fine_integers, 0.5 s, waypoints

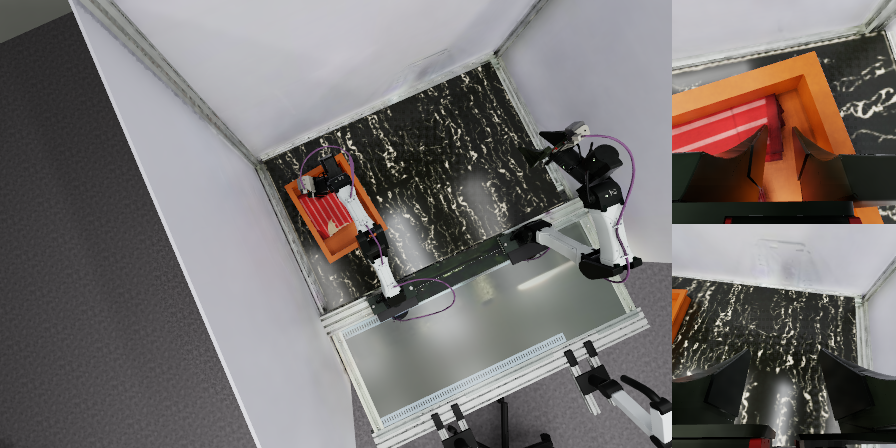R 331 -285 361, 93 19 -30, 19 -98 -3, 84. L 547 441 52, 21 81 -55, 97 -22 4, 29. Camera 289 420 1354, 7 -2 -100, -42 -91 -1
33136,-28503,36110,-24196,-2003,-17682,8360,54690,44060,5188,-18279,-14845,-10202,2902

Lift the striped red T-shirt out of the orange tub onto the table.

33137,-28502,36125,-24191,-2002,-17687,8360,54572,44099,4777,-18307,-14925,-10207,3014
